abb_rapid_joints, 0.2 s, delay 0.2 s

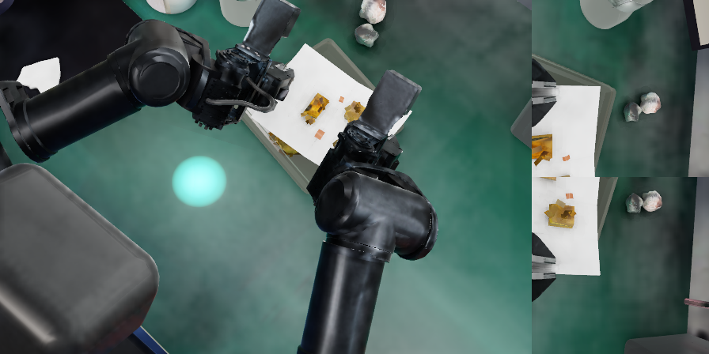R joints -24 -1 22 -87 -44 64 -44, 552 -50 111, 62 4 -78, 7 -100 0, 9. L joints -22 17 -25 -94 68 55 57, 539 133 114, 62 3 -78, 7 -100 2, 9. Camera 89 -216 1227, 26 22 -94, 64 -77 0
T_ROB_R: MoveAbsJ [-24.2,-0.8,22.5,-87.4,-44.3,63.7,-44.4], vmax, fine, tool0;
T_ROB_R: g_MoveTo 8.6;
T_ROB_L: MoveAbsJ [-22.3,17.1,-25.1,-93.7,68.3,54.5,57.2], vmax, fine, tool0;
T_ROB_L: g_MoveTo 8.6;

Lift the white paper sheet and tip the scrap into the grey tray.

T_ROB_R: MoveAbsJ [-39.5,0.3,32.6,-65.2,-50.0,51.1,-42.2], vmax, fine, tool0;
T_ROB_R: g_MoveTo 0.0;
T_ROB_L: MoveAbsJ [-32.6,17.2,-27.3,-79.9,63.6,53.1,47.6], vmax, fine, tool0;
T_ROB_L: g_MoveTo 0.0;
